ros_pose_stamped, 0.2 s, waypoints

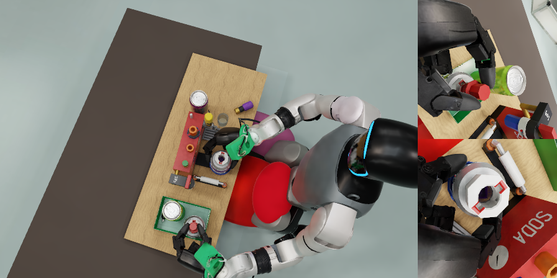R 297 43 72, -9 71 -70, 99 12 0, 63, tips -1 47 136, -4 122 128, -42 41 60. L 301 256 151, 30 -88 -37, -94 -33 1, 19, tips 5 -72 128, 1 -101 124, -42 -41 59. Camera 259 236 1110, 9 -24 -97, -93 -36 0
right_pose: {position: {x: 0.2974, y: 0.0430, z: 0.0721}, orientation: {x: -0.611, y: -0.689, z: -0.257, w: 0.292}}
right_gripper: {position: 0.0633}
right_thumb: {thumb_x: -0.0014, thumb_y: 0.0474, thumb_z: 0.1355}
right_index: {index_x: -0.0040, index_y: 0.1216, index_z: 0.1285}
right_middle: {middle_x: -0.0422, middle_y: 0.0413, middle_z: 0.0598}
left_pose: {position: {x: 0.3006, y: 0.2563, z: 0.1513}, orientation: {x: 0.676, y: -0.476, z: 0.456, w: 0.331}}
left_gripper: {position: 0.0194}
left_thumb: {thumb_x: 0.0054, thumb_y: -0.0722, thumb_z: 0.1285}
left_index: {index_x: 0.0014, index_y: -0.1005, index_z: 0.1244}
left_middle: {middle_x: -0.0424, middle_y: -0.0407, middle_z: 0.0591}

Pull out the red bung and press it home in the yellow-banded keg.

right_pose: {position: {x: 0.2975, y: 0.0431, z: 0.0723}, orientation: {x: -0.611, y: -0.689, z: -0.258, w: 0.292}}
right_gripper: {position: 0.0194}
right_thumb: {thumb_x: -0.0013, thumb_y: 0.0478, thumb_z: 0.1355}
right_index: {index_x: -0.0041, index_y: 0.1217, index_z: 0.1285}
right_middle: {middle_x: -0.0422, middle_y: 0.0413, middle_z: 0.0597}
left_pose: {position: {x: 0.2997, y: 0.2559, z: 0.1389}, orientation: {x: 0.682, y: -0.472, z: 0.448, w: 0.334}}
left_gripper: {position: 0.0000}
left_index: {index_x: 0.0013, index_y: -0.1008, index_z: 0.1245}
